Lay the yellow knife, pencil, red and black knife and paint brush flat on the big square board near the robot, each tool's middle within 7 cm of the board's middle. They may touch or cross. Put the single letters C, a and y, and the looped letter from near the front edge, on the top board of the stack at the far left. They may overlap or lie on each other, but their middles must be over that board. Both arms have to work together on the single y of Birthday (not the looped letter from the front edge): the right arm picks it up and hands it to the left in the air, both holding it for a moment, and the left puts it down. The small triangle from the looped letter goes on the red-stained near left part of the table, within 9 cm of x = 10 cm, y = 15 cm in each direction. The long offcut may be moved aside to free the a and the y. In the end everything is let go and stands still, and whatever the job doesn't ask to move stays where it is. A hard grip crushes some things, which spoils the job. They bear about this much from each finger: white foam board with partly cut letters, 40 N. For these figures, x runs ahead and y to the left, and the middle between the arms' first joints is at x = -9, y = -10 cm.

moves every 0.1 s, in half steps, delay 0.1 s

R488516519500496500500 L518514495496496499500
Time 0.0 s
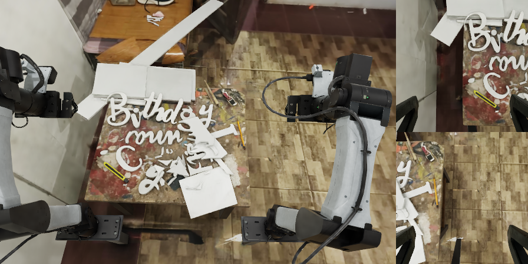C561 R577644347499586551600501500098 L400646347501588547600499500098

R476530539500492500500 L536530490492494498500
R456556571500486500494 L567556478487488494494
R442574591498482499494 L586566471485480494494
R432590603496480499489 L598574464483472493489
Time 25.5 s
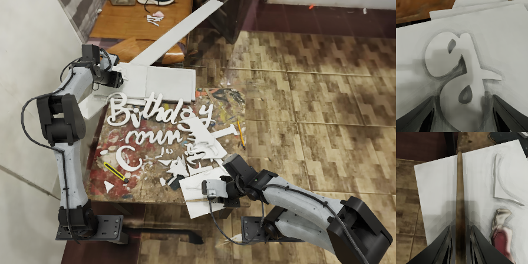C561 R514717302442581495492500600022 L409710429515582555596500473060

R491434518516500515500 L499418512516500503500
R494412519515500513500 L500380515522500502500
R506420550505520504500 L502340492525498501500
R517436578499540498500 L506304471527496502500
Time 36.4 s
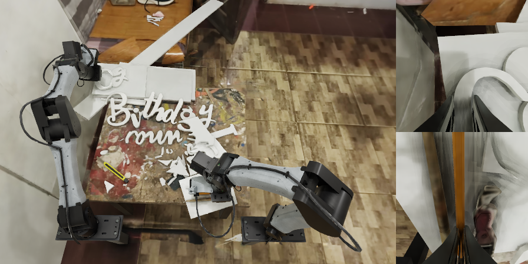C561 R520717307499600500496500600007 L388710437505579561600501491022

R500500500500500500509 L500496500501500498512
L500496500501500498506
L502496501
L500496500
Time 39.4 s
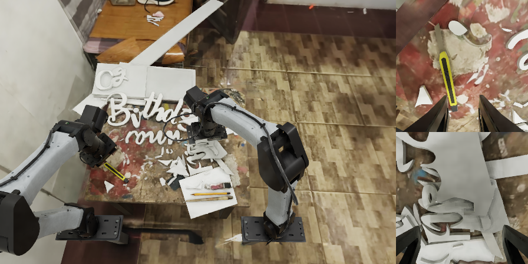C561 R509702352496600506599503516087 L423702331503599515566487574033

R501534540498522499500 L506572471492488500500
R502530530500514500500 L502556473489494503500
R502518528502512501500 L499536481491498504500
R506516521500510500500 L501528484491500504500
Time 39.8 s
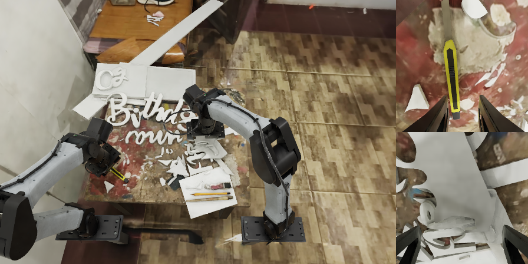C561 R508706356496600505600503507087 L425711327504599515560486579033

R507516519501510498500 L501522484491502504500
R507516519501508498500 L499520483491502504500
R508516517501508498500 L499522483491502504500
R508516517499508498500 L499520483491502504500
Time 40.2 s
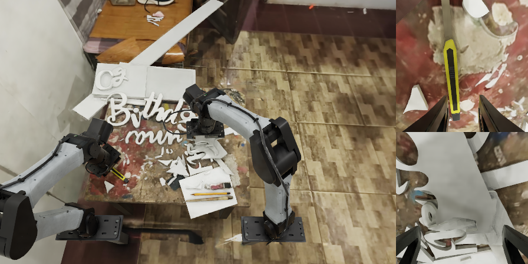C561 R508706356496600506600504506087 L425711327504599514560486579033

R507512512499508498500 L500516487493502504500
R503506511 L500508494
R500496508 L499506498
R498492508 L496502499
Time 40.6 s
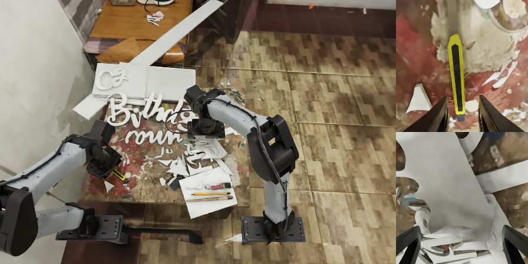C561 R509709357497600504600503503087 L425713325504599511561489578033

R498494508
R498494506
hold
hold
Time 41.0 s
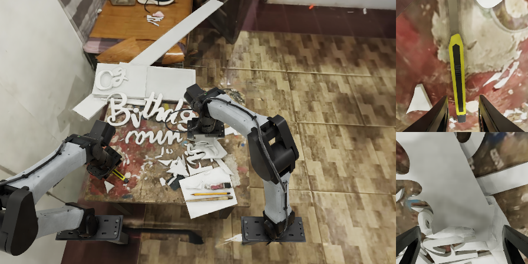C561 R509708358497600505600503502087 L425713325503599511561490579033

hold
hold
hold
R501512502499500498500 L498514499496500501500
R501524504497500495500 L498526499489500503500
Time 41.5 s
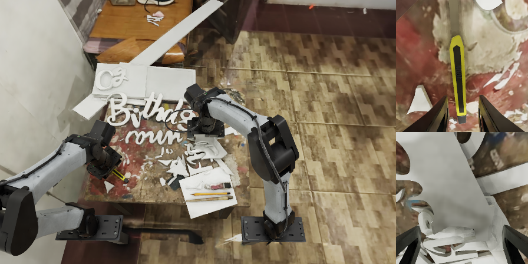C561 R509708358497600505600503502087 L425714325503599510561490579033

R501534502495500494500 L499536498486500504500
R504538501495498494500 L499534498487500502500
R502534499495498494500 L500530500491500504500
R505534497495500494500 L498530499489500503500
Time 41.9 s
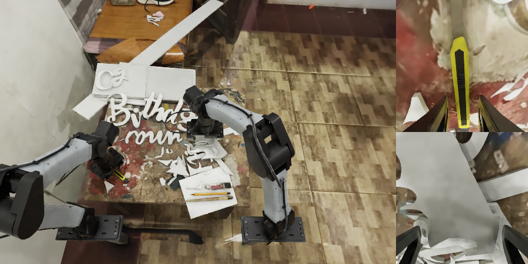C561 R508713359499600503600501502087 L425719325500600502561498579033

R505526497495500494500 L498520499493500502500
R506518495 L500510500
R504510495 L500510500
R504506495 L500510500
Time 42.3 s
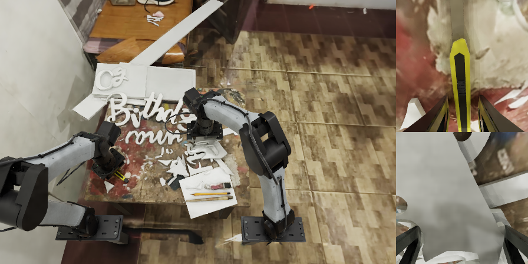C561 R508716359500600501600500502087 L425721325500600501561500579033

R503506497499498498495 L500510500498500501495
R503506497499498498495 L498510499498500501495
R503506497499500498491 L499510498496500501491
R503504497499500498491 L499510498496500501491
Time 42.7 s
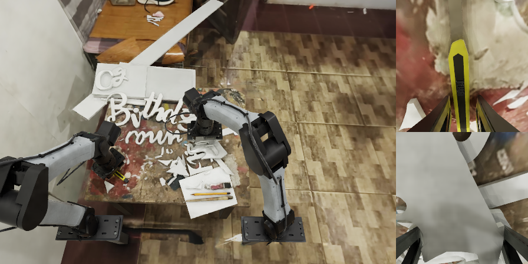C561 R509716359500600501600500502079 L425721325500600501561499579025

R503504497498500499491 L499510496496500501491
R501502496498498499491 L499510496496500501491
R501502496498498499491 L498510493496500501491
R501502496500500500495 L498506493496500501493
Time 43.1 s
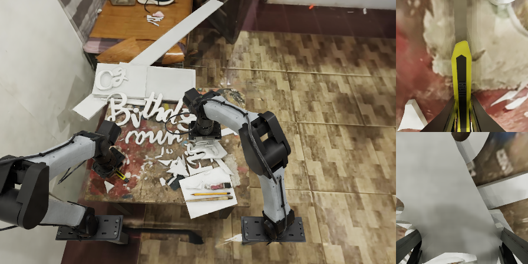C561 R509716359501600501600499502074 L425721326500600501561499579014

R501502496500500500495 L498506491496500501494
R501502496498500499495 L498506493496500501495
R501502496498500499506 L498506493496500501495
R498492499502500501500 L500490500505500497506
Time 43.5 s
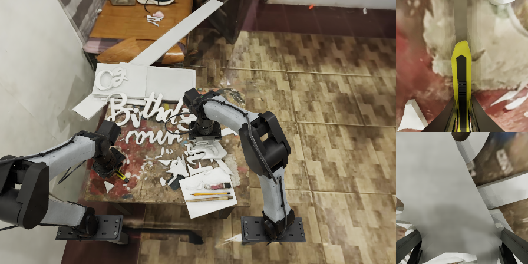C561 R509716359501600501600499502074 L425721326500600501561499579014

R496482505505500504500 L504472509514500496500
R494468507507500506500 L504436514518500495500
R493452508510500507500 L509400519521500494500
R490428512516500511500 L533396516521516494500
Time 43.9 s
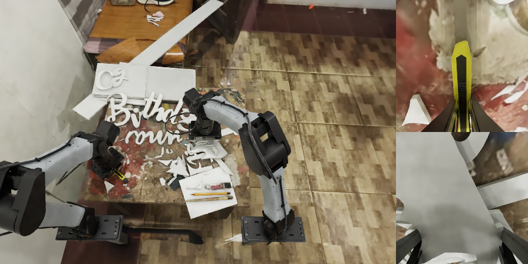C561 R509716359501600501600499502074 L424717325500600503561498579014

R489402518521500514500 L558404517521534494500
R502386530521504514500 L576436495514554496500
R516382544519508512500 L584458489511566497500
R539416566519520508500 L587468482509572498500
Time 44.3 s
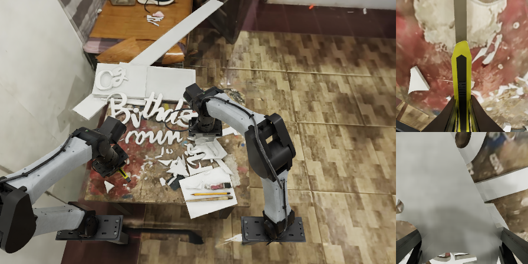C561 R510706361498600505600502500074 L435707323502600507578494562014

R555448574520526504500 L587470480508576500500
R566472575517532499500 L587474480506578500500
R566482575515534498500 L587476480506578500500
R559490576515534498500 L589476480506580500500
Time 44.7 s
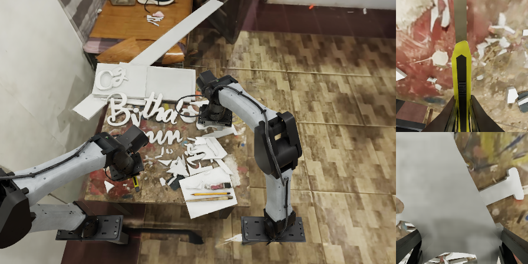C561 R519703370499599510599502488074 L447706318503600506595495530014

R556502571511532497500 L592474479506580500500
R549504562509530496500 L592474477504580499500
R543500558511528497500 L592476477505580497500
R540496557511526497500 L592476477503582497500
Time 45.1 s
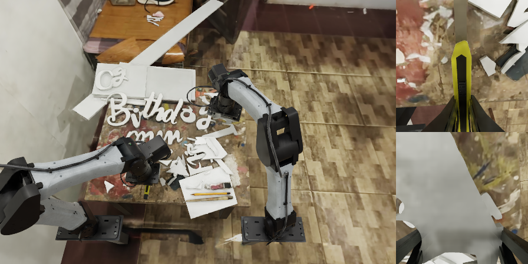C561 R529705380504599513596500471074 L462706312503600504599498483014

R540496557511526497500 L593476475503584497500
R540500555511526497500 L595474474503584497500
R541506552511526497500 L594474469501584498500
R534512547511522499500 L594476469501584498500
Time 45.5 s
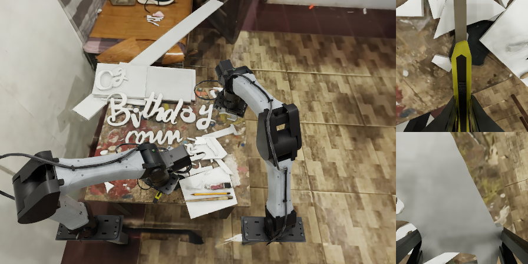C561 R536707387508599515591499459074 L476706307502600502583500444014

R529516542509518498500 L597476468501586496500
R522520533507512498500 L597476466499586496500
R514522529506508500500 L596476465499586498500
R508524523506504500500 L596478465499586498500
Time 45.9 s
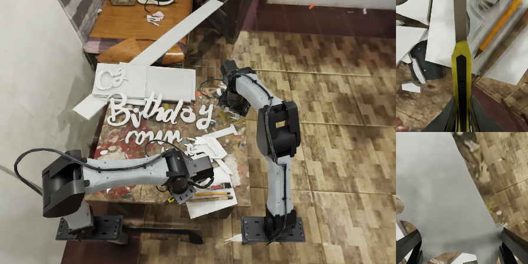C561 R539712390510598516589499454074 L488706303500600502557501418014

R508530515504504499500 L596482465497588497500
R507534504 L586502469497574495500
R510542495 L572522473497558495500
R510538495 L545532482497536495500
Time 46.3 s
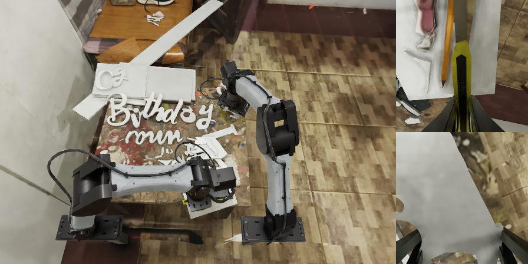C561 R539716394509598520588501453074 L501708298498600501521501402014

R510530495 L534530489498522493500
R509524496 L520516495498512493500
R507524496 L510514495497508497500
R507520496 L502510492496506499500
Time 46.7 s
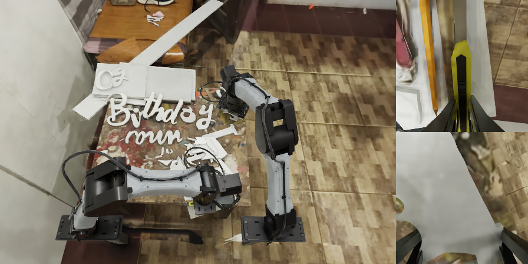C561 R539719393509598519588501453074 L506715297499600501510501401014

R508516494 L502502492497504497500
R507512496 L504496493497504497500
R507510496 L504492493497504497500
R507510496 L506490493497504497500
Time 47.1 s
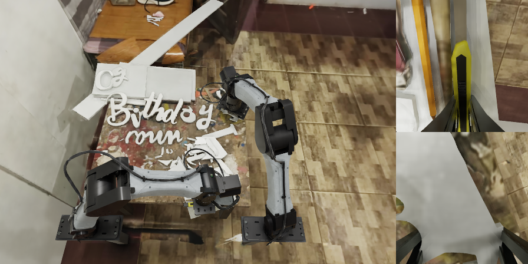C561 R539720393509598519588500453074 L505717297499600501510501400014

R507510496 L506490493497504497500
R507506498 L506490493497504497500
R506504500 L506490493
R504502499 L506490495
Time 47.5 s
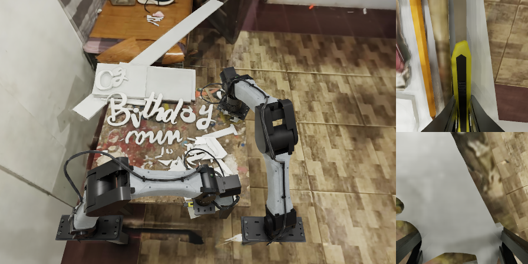C561 R540721393510598518588500452074 L505717297499600500508501400014

L505490497
L506490500
L506490500
L508490502
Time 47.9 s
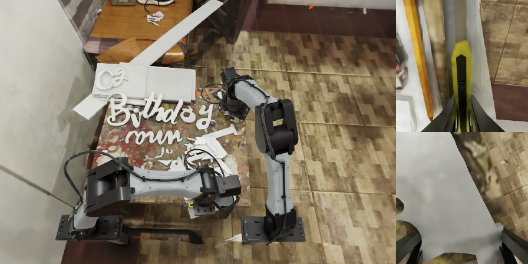C561 R541722393511598518588499452074 L506717296499600499508500400014

L506492502
L504494501
L502494501
L502494501
L502496501
L502496501
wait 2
R499500502502500501514 L500498500501500498514
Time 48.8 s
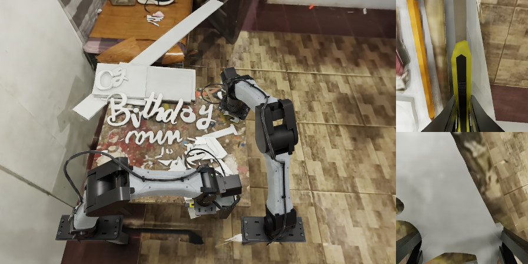C561 R541722393511598518588499452074 L506716297500600500508500400014

R499500502502500501512 L500498500501500498509
R501500498500500500506
L496498501
L496502501
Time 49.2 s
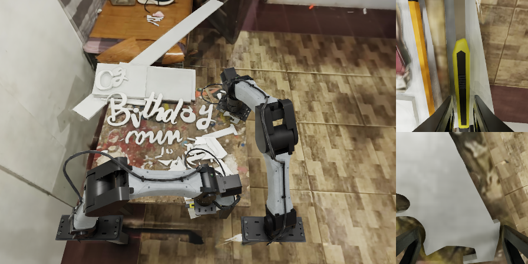C561 R541722393510598518588500452086 L507715297501600500508500400023

L496502501
L496504501
R498484506504500501500 L502484501501500496500
R497470512506500502500 L510466503503500490500
R496446515512500503500 L513426506503500484500
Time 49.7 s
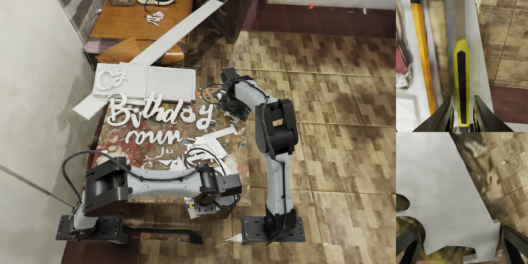C561 R541722393510598518588500452086 L507714297502600500508500400023

R494420519519500506500 L515394506504500478500
R492384519523498507500 L512400543511482478500
R494352513525500507500 L506418579514464479500
R495378480508500502500 L490464612517442486510
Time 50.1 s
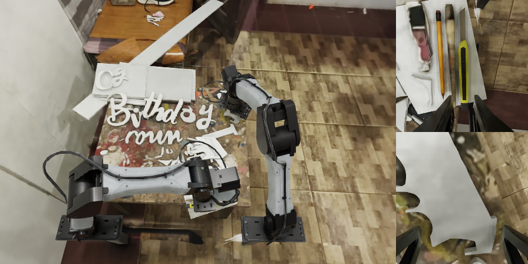C561 R541716393510597521588502452086 L508700298513599502510501400023

R497416453494500498500 L478496633520426489510
R495446467 L475510636524418490511
R492458493 L463518635523414492506
R489460503508498502500 L461522634524412490509
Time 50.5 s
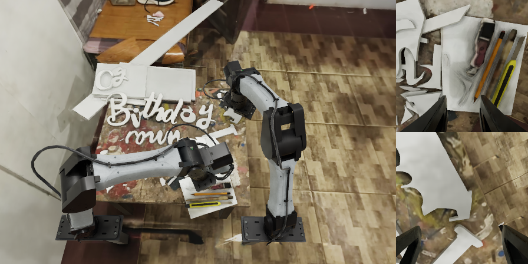C561 R543708386512598515587497451086 L506697316518597517543507410037

R488460505510498503500 L460522638524412490506
R488460507510498503500 L456524637523412492509
R488460505510498503500 L456530637523410494507
R488464507510498503500 L460540638523410494509
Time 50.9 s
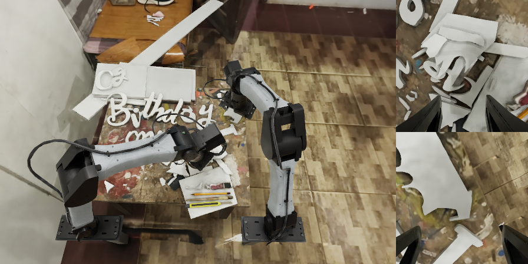C561 R542707386511598516587498451086 L501697338514592536580511441050

R490472507508498502500 L465538640523410492506
R494484507 L467530642526410491509
R496492505 L466526644526410489506
R499496504 L462528643526410489509
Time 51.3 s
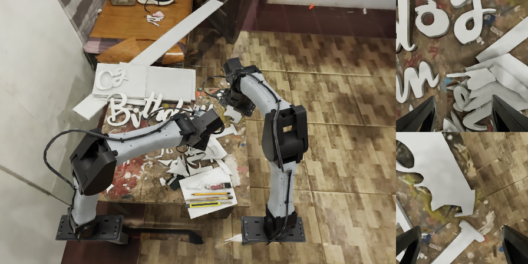C561 R541704387510598519587500451086 L498700356502588547597510476061

L458532638526410489507
L456534637526410489509
L456536635526410489506
L460550615523428492500
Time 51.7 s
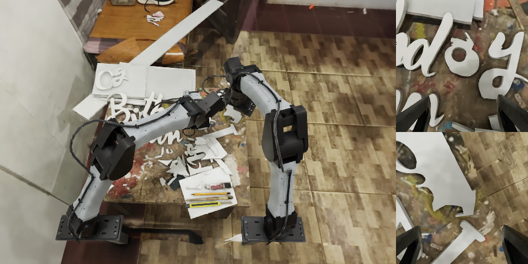C561 R541703387510598519587500451086 L494702376486583554598504519073

L466562596520446495500
L472564559510468501500
L478560533507480504500
L482546518505488506500
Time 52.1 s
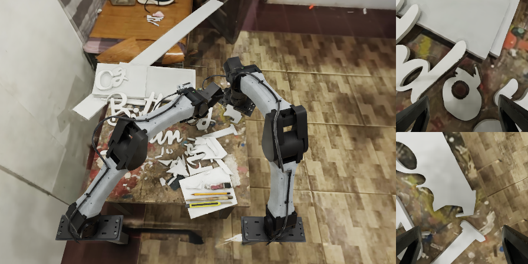C561 R541703387510598519587501451086 L491708389477580555590497543074

L483536514504492507500
L481538509499492510500
L481538509499492510500
L482538511500494508500
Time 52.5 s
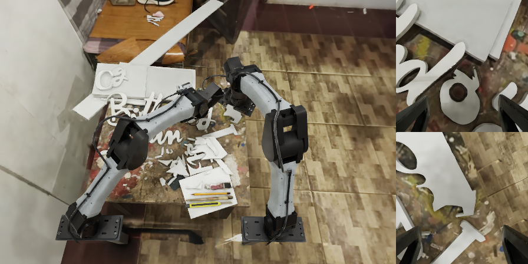C561 R541703387510598519587501451086 L491708389477580556590495544074

L484536512502494509500
L485530510500494506500
L487520509501496504500
L492506506
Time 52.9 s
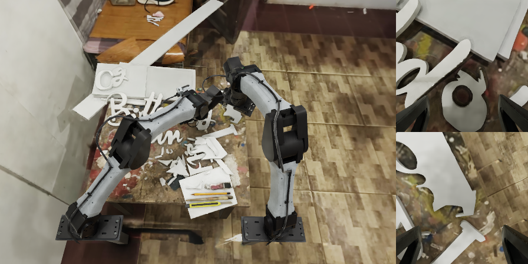C561 R541703387510598519587501451086 L489713390472579555589499546074

L499498504
hold
hold
hold
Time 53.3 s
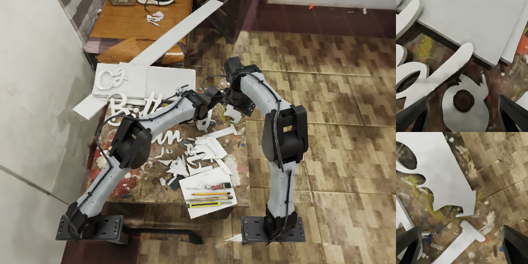C561 R541703387510598519587501451086 L489713391472578556588498547074

R513502500500500500495 L509512490
R527502500500500500495 L515528484498500501500
R545504496498500499490 L511538482
R558504494498498499492 L511548482494498505500
R550504492 L511552484494500505500
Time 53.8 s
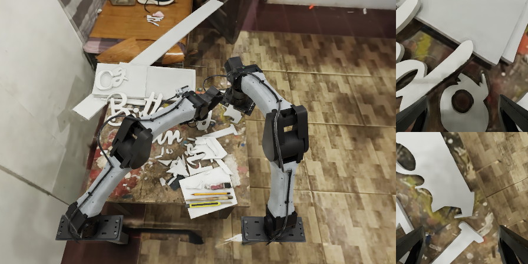C561 R544703388511598519588500452074 L490716391472578555588498548074

R532502491 L510552488
R514502489 L509530490
R509504490 L507518490
R509504490 L506516487
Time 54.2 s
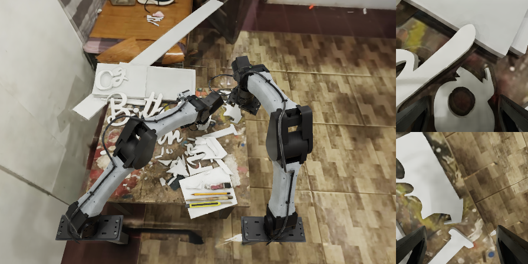C561 R548703388511598519588500452074 L490720391471578555587499549074

R509504490 L506516487
R507504492 L506516487497500503494
R506502495 L506516487497500503494
R505502497 L505514489495502503489
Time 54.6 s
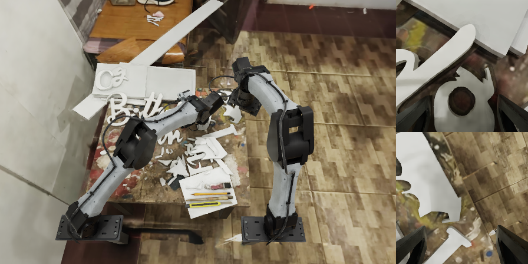C561 R548703387511598519588499453074 L490720390470578555587499549070

L507514490496502501489
L509514492494502498489
L508512494495502496489
L506512493495502496489
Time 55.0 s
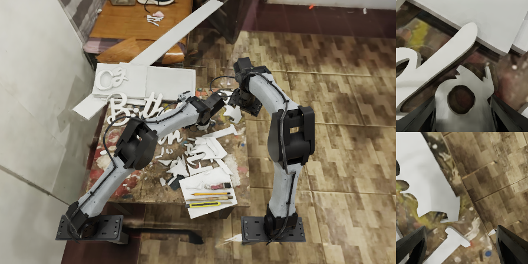C561 R548703386510598519588500453074 L490720390469577555587500549057

L506512493495502496494
L506512495496502499494
L509502492496502499494
L512492489496502499504
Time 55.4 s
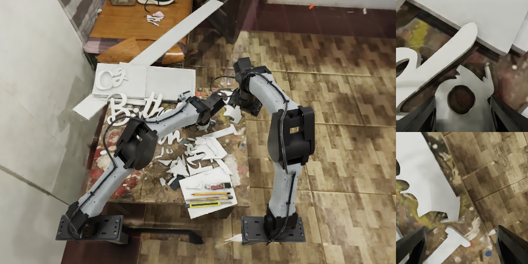C561 R548703386510598519588500453074 L490720390469577555587500549057

L514472494500502494500
L518452501503500490500
L519412508510500486500
L518374516518500482500
